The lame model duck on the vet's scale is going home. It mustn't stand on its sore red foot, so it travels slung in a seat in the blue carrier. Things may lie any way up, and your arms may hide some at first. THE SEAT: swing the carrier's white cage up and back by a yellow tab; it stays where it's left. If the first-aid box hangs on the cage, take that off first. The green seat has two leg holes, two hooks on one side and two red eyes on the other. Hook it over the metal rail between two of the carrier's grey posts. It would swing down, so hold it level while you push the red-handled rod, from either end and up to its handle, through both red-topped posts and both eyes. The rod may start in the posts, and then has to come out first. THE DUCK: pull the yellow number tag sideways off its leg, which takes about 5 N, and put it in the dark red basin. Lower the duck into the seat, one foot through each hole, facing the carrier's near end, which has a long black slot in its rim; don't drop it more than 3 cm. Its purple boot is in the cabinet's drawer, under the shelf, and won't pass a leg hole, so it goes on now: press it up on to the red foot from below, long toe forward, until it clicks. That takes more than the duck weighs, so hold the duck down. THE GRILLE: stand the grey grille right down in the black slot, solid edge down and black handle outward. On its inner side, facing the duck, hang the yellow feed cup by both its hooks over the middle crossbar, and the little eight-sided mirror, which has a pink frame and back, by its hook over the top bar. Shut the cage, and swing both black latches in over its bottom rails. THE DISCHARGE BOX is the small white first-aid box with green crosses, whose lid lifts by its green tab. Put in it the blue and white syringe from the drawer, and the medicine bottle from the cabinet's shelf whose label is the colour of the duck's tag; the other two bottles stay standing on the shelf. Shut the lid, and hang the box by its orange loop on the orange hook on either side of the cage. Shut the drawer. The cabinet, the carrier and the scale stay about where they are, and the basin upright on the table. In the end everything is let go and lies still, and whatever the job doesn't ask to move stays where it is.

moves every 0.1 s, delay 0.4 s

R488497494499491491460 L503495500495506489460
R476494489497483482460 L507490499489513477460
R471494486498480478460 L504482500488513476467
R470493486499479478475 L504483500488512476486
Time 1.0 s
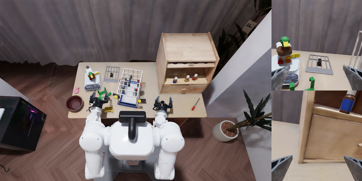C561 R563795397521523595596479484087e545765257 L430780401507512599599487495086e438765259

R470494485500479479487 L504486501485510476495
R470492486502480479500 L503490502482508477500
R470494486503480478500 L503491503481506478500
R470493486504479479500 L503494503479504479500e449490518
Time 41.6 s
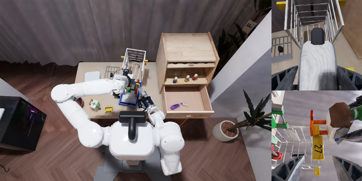C561 R507757399451487586495402483048e556768266 L487743406517577561596500473060e399696349

R498500505
hold
hold
hold
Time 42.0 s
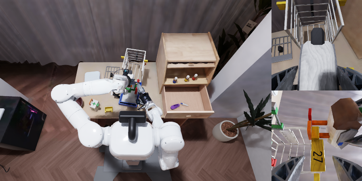C561 R504755406451487586496402483048e553771272 L487743406517577561596500473060e399696349

R501500501500500500460
R500500501500500500460
R500500500500500500467
R500500500500500500479
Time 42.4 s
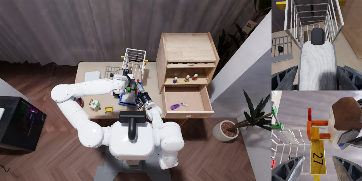C561 R503755406451487586496402483048e552772273 L487743406517577561596500473060e399696349

R500500500500500500479
R500500500500500500479
hold
hold
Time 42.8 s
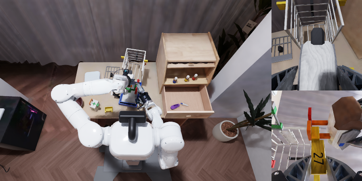C561 R503755406451487586496402483022e553772273 L487743406517577561596500473060e399696349

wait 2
R505500499
R510500497
R515500496
R518500496 L497499502
R519500496 L498500502
R520500495 L500500501
R512499496
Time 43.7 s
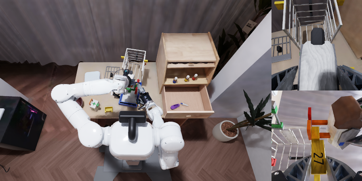C561 R505756406450487586496402483022e554771273 L487743406518577561596500472060e399696349

R503498498
R499497499
R499497499
R499498499
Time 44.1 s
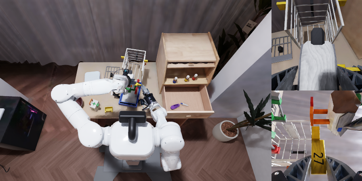C561 R513756404451488586496401483022e557770270 L487743406517577561596500473060e399696349

R499498499
hold
hold
hold
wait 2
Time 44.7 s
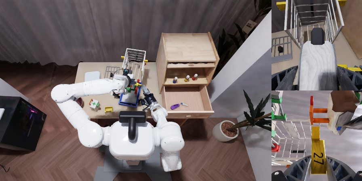C561 R513756404451487586496402483022e558769269 L487743406517577561596500473060e400697350

R525498494491500497490 L504519518495497501490
R550496488482500493490 L508537537490494502490
R563491487481501491490 L507546542489493503490
R562491486481501491490 L505544540490494502490
R562491487482502491490 L502541522494496501490
R562492487481502490490 L498538507
R563493487481502490490 L499523499
R564492487481502490490 L500508499
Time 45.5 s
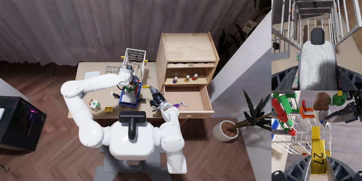C561 R532755399450514585489401510022e567765266 L491756420511584552598500479060e409700357

R540496494489502493490
R515498501498502497490
R503502501
R502501501
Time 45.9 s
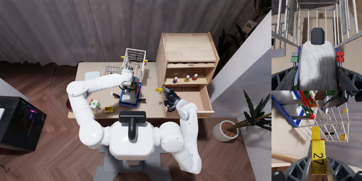C561 R556753392454544577478410538022e584757267 L491768423509586549598500482060e413705359

R502501500
R502501500
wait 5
L499507500
L499513500
L498519499
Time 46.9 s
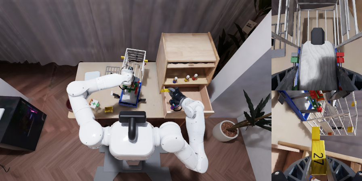C561 R563752391457550575475413544022e591753269 L491768423509586550598500482060e413705359

L499518499
L499518498
L499518498
L500521497500495500490
L501523496500491500490
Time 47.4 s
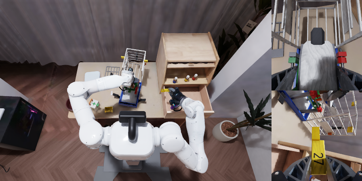C561 R563752391457550575476413544022e591753269 L491773424509586550598500482060e413707359

L501520496499495501490
L499516498
L498509499
L499504498
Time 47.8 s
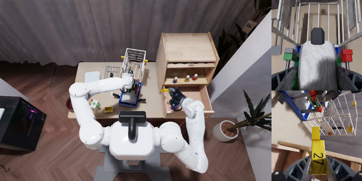C561 R563752391457550575476413544022e591753269 L491780423507586551599499487060e414710359

hold
hold
L500501499500499500514
L499501499500499500508
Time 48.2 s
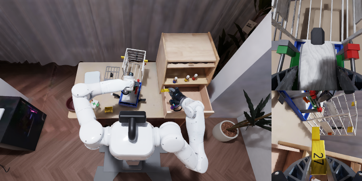C561 R563752391457550575476413544022e591753269 L491785423505586551599500490060e416713360

L500502499499500500506
hold
hold
hold
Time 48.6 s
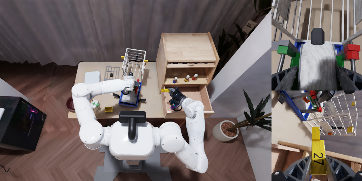C561 R563752391457550575476413544022e591753269 L491785423505586551600500490065e416713360

R475501509507492491490 L499485491
R451502518514484483490 L498469483
R436498519517480481490 L500458485
R439497519517480480490 L500458488
R440494518516480480490 L500463491506508498500
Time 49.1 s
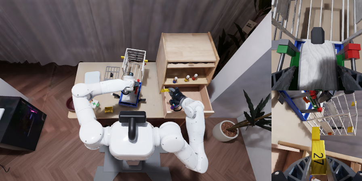C561 R562753392458550576472413542022e591753270 L491784422505586550600500490068e416712360

R445492518516481479490 L499470492510515497500
R448490516517482479490 L498482489512519497500
R450489515518482479490 L499488489516522496500
R452488512518482479490 L497494487517523497500
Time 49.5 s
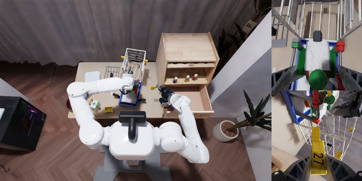C561 R539752401452546575441420511022e595753282 L490769416507586551599499488068e411707358

R455488510517483479490 L497496486517522498500
R457489506517483480490 L497495486518521498500
R459489503518483480490 L497496487519520498500
R462492497518484480490 L496497487520518498500
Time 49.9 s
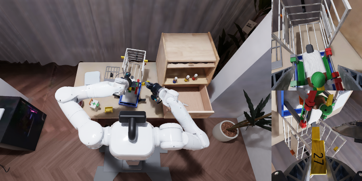C561 R519749408448544573420445476022e598752301 L490760414528571564592500460068e397706348

R464494492518484480490e503478532 L496497487521516499500
R478497493510490488490e507479521 L496497488522515499500
R495499498503497496490 L497496489522514498500
L495502494512507500500
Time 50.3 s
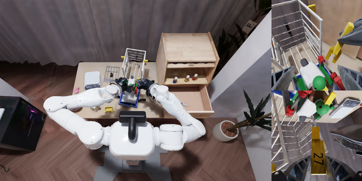C561 R502745410444542571418481446022e596750316 L490756409552548570575514435068e385708333

L496506499e498505495
Le499505497
hold
hold
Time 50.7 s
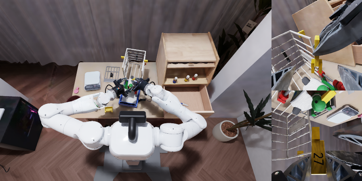C561 R495744409442542570423499436022e597745323 L489752405569524569560534428068e380709323

hold
hold
hold
hold
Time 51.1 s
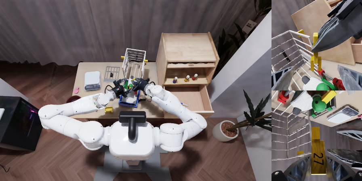C561 R495744409442542570423500436022e597745323 L489753405569524569560535428068e380711322

L500500501500500500479
L501500501500500500479
L506502507500501500489
L510504513501501501500
L512504516
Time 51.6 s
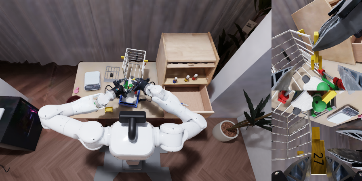C561 R495744409442542570423500436022e597744323 L488753405569524569560535428063e380711323

L512504515
L510503511
L507502508
L503501505
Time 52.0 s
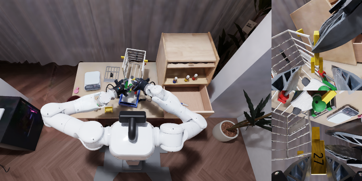C561 R495744409442542570423500436022e597744323 L491755408569524568559536428047e382712326

L501500502
hold
hold
L501500500500500500460
